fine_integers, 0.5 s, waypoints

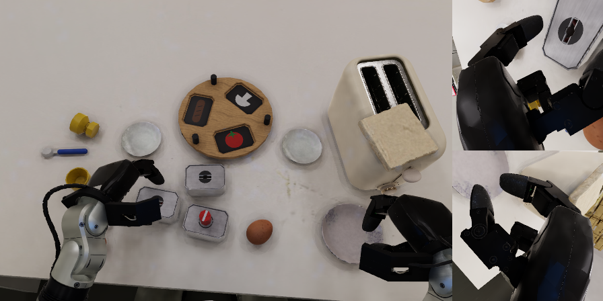R 195 -236 113, -5 26 -97, 99 16 0, 20, tips 5 72 130, 4 99 126, -40 44 61. L 258 143 46, -7 -52 -85, -99 13 0, 66, tips -7 -46 133, -8 -123 135, -41 -42 56. Camera 50 -8 677, 45 3 -89, 6 -100 0
19485,-23598,11316,-18973,-22307,-2457,1993,532,7162,12963,397,9884,12564,-4017,4445,6084,25787,14272,4567,17681,-20173,5027,6629,-723,-4568,13256,-838,-12344,13545,-4082,-4180,5579

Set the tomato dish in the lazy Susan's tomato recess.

19491,-23608,11312,-18894,-22365,-2446,2688,550,7279,12930,408,9839,12550,-4017,4445,6082,25642,13277,2766,17656,-20258,4926,2764,-546,-5440,13259,-670,-11633,13534,-4082,-4180,5577
